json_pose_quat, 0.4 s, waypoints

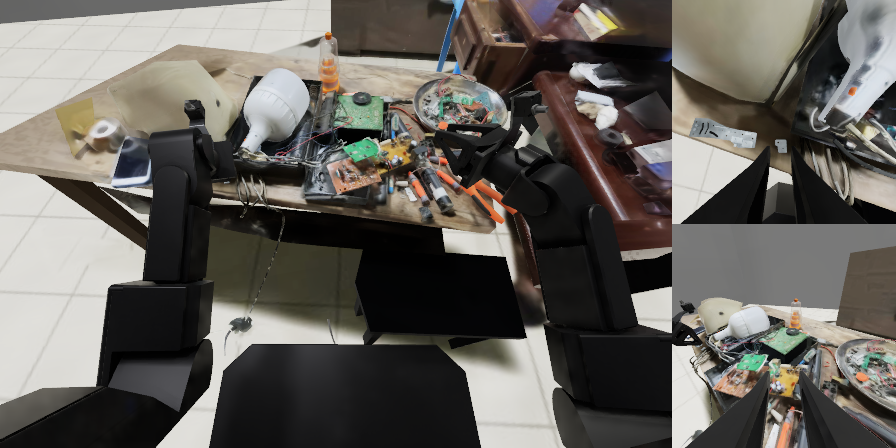R 582 -165 156, 79 60 -11, 60 -80 -7, 29. L 596 265 41, 52 9 -85, 17 -98 0, 21. Base. Camera 218 24 475, 50 0 -86, 0 -100 0
{"right": {"position": [0.582, -0.165, 0.156], "rotation": [0.233, -0.715, -0.213, -0.624], "gripper": 0.029}, "left": {"position": [0.596, 0.265, 0.041], "rotation": [0.026, -0.958, -0.083, -0.272], "gripper": 0.021}, "base": [0.000, 0.000, 0.000]}

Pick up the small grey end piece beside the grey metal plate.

{"right": {"position": [0.581, -0.165, 0.156], "gripper": 0.030}, "left": {"position": [0.598, 0.263, 0.039], "rotation": [0.025, -0.958, -0.083, -0.274], "gripper": 0.022}}
